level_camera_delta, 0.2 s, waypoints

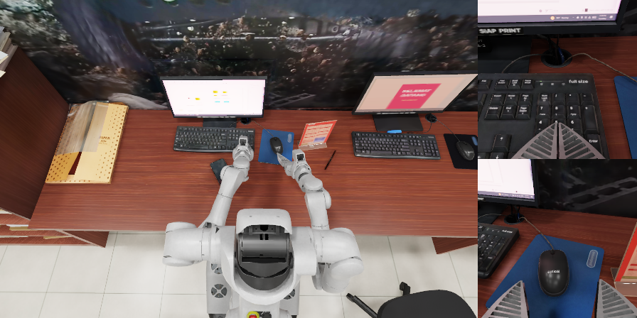R 213 1191 658, -16 57 80, 98 0 20, 78. L 2 1267 763, 5 64 77, 100 0 -6, 0. Camera 1302, -2 88 47, 100 2 0

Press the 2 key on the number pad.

R500500500500500500502 L500500500500500500500
